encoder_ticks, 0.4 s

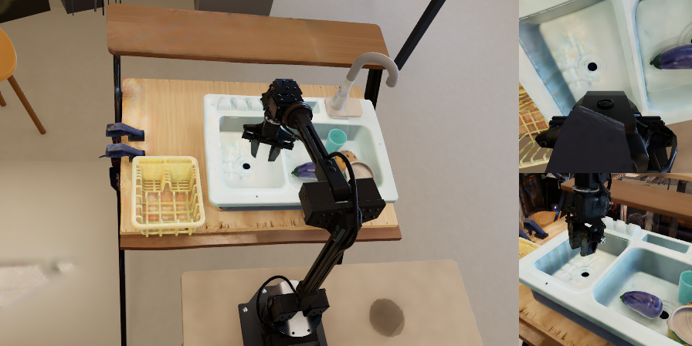R joints 2 5 11 2 79 20, 297 10 94, -14 4 -99, -34 -94 1, 28. Camera -186 263 881, 47 -25 -85, -17 -97 19
2065,2107,2174,2070,2952,2279,28

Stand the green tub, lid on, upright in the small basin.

1822,2080,2199,2053,2899,2187,28
